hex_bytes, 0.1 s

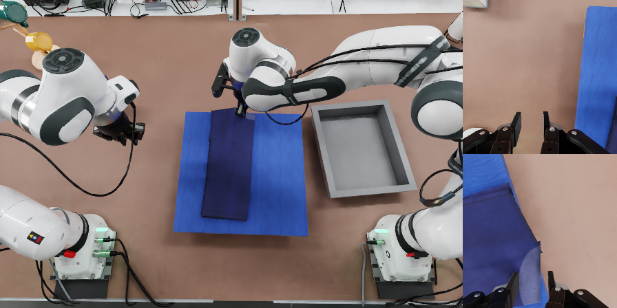R 31 918 528, 1 100 -2, 30 1 95, 39. L -308 766 342, 0 100 0, 100 0 1, 30. Camera 1037, -2 93 37, 100 2 0

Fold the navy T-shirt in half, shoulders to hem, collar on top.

8018047FA7FB7F280590F800800800800800800A84
